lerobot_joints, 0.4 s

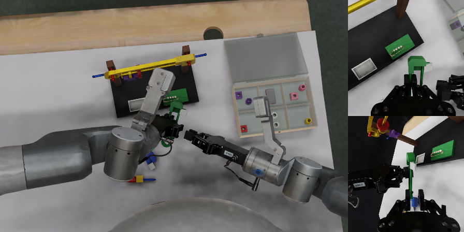R joints 8 54 -70 -100 95 -6 20, 292 -44 94, 48 83 -27, 24 -42 -87, 14. L joints -58 37 102 -114 -108 14 53, 334 7 94, 38 -34 -86, -43 -89 16, 4. Camera 133 11 1190, 19 -2 -98, -8 -100 0
{"right_j1.pos": 7.9, "right_j2.pos": 54.5, "right_j3.pos": -69.5, "right_j4.pos": -99.8, "right_j5.pos": 95.0, "right_j6.pos": -6.5, "right_j7.pos": 19.8, "right_grip.pos": 21, "left_j1.pos": -58.5, "left_j2.pos": 36.7, "left_j3.pos": 101.8, "left_j4.pos": -114.1, "left_j5.pos": -107.9, "left_j6.pos": 14.1, "left_j7.pos": 52.9, "left_grip.pos": 6}

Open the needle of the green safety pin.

{"right_j1.pos": 8.0, "right_j2.pos": 53.0, "right_j3.pos": -69.9, "right_j4.pos": -97.6, "right_j5.pos": 93.8, "right_j6.pos": -6.9, "right_j7.pos": 22.0, "right_grip.pos": 20, "left_j1.pos": -57.4, "left_j2.pos": 34.6, "left_j3.pos": 101.3, "left_j4.pos": -113.7, "left_j5.pos": -108.0, "left_j6.pos": 11.8, "left_j7.pos": 55.0, "left_grip.pos": 0}
